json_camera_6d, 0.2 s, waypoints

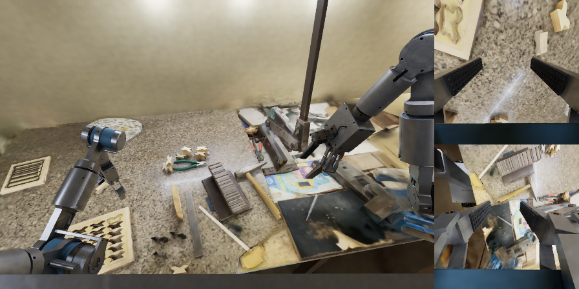R 266 64 612, -19 59 79, -1 -80 60, 59. L -425 197 877, -15 63 76, -71 -61 36, 91. Base. Camera 806, 0 -71 -71
{"right": {"position": [0.266, 0.064, 0.612], "rotation": [-0.983, -0.106, -0.152, -0.007, -0.800, 0.600], "gripper": 0.059}, "left": {"position": [-0.425, 0.197, 0.877], "rotation": [-0.691, 0.482, -0.539, -0.707, -0.606, 0.365], "gripper": 0.091}, "base": [0.000, 0.000, 0.000]}

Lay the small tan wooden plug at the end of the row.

{"right": {"position": [0.266, 0.063, 0.612], "rotation": [-0.982, -0.111, -0.156, -0.004, -0.801, 0.599], "gripper": 0.060}, "left": {"position": [-0.354, 0.228, 0.854], "rotation": [-0.789, 0.407, -0.460, -0.604, -0.651, 0.461], "gripper": 0.093}, "base": [0.000, 0.000, 0.000]}
